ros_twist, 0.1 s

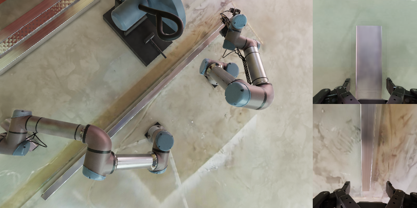R 241 -557 157, -1 -47 -88, 100 -1 0, 80. L 629 931 32, -1 0 -100, 1 100 0, 80. Camera 383 399 1287, -16 -17 -97, -67 -70 23

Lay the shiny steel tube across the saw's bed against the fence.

right_twist: {linear: {x: 0.000, y: 0.000, z: 0.000}, angular: {x: 0.00, y: 0.00, z: 0.00}}
right_gripper: {position: 0.080}
left_twist: {linear: {x: 0.000, y: 0.000, z: 0.173}, angular: {x: 0.00, y: 0.00, z: 0.00}}
left_gripper: {position: 0.080}
